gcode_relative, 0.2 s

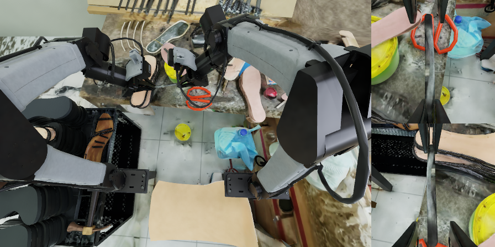R 331 24 131, -11 70 -70, 99 13 -2, 28. L 317 125 122, 8 -74 -67, -99 -12 1, 8. Camera 51 -19 586, 28 4 -96, 3 -100 -4

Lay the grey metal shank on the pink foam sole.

T1 G91 G1 X0.3 Y0.3 Z0.0
T2 G91 G1 X0.0 Y0.0 Z0.0 A0.0 B0.0 C0.0 S3.9
